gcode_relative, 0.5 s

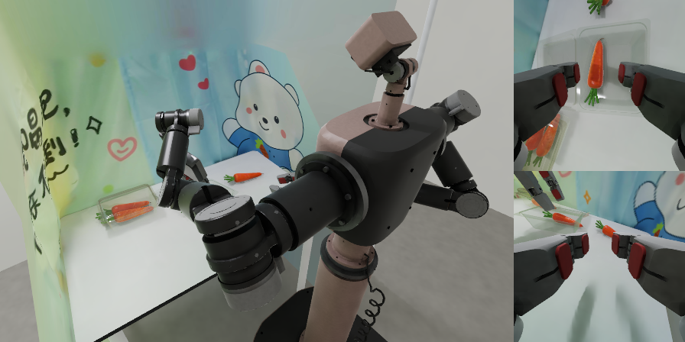R 413 -93 100, 90 24 -36, 31 -94 14, 51. L 588 164 93, 26 -33 -91, -96 -22 -19, 83. Camera -238 556 795, 63 -53 -56, -64 -77 0

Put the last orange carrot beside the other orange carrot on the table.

T1 G91 G1 X0.0 Y0.0 Z0.0 A0.0 B0.0 C0.0 S50.1
T2 G91 G1 X0.0 Y0.0 Z0.0 A0.0 B0.0 C0.0 S82.2
